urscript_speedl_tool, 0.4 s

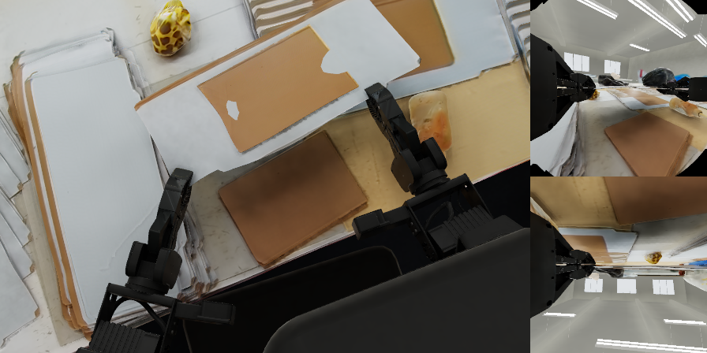R 166 744 267, -41 17 90, -7 -98 16, 3. L -120 739 132, 24 15 96, 6 98 -17, 2. Camera 857, 0 98 18, 100 0 0

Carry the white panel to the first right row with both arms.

speedl(in_tool([-0.139, -0.001, -0.012, -0.01, -0.21, 0.03]), a=5) # right
rq_move(255) # right
speedl(in_tool([0.079, -0.010, 0.127, -0.02, 0.19, 0.04]), a=5) # left
rq_move(255) # left
